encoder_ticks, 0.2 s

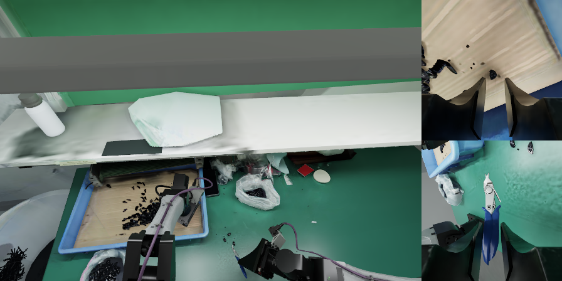R joints 68 31 13 -16 15 89, 103 -13 97, 54 64 -54, -20 -53 -82, 23. L joints -10 95 59 -42 6 28, 290 189 39, 18 -13 -97, -62 -79 -1, 24. Camera -29 120 866, 67 -9 -73, -14 -99 0
2818,2402,2198,1861,2217,3059,23,1934,3130,2717,1569,2113,2362,24

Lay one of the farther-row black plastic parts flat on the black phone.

2818,2402,2198,1861,2217,3059,0,1937,3126,2717,1570,2124,2364,24
